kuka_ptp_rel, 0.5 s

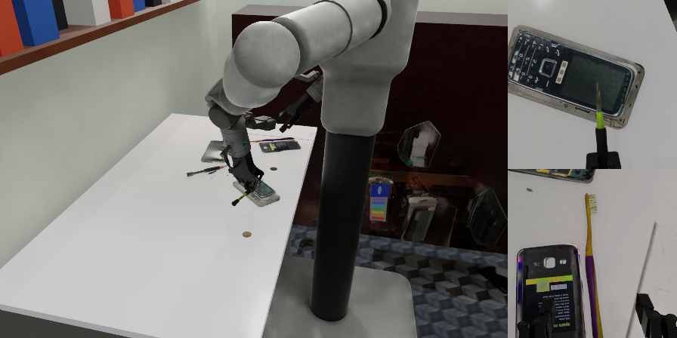R joints 47 85 -128 -129 55 -17 -39, 221 -238 65, 66 26 -70, 36 -93 -1, 68. L joints -82 67 123 -122 -17 24 -42, 224 173 60, -11 -33 -94, -95 32 0, 8. Camera 4 1042 616, 21 -85 -49, -97 -24 1

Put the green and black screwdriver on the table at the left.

R: GRIP(67.9)
L: PTP_REL {A1 2.58, A2 12.62, A3 4.85, A4 7.66, A5 3.47, A6 -12.00, A7 3.32}
L: GRIP(0.0)
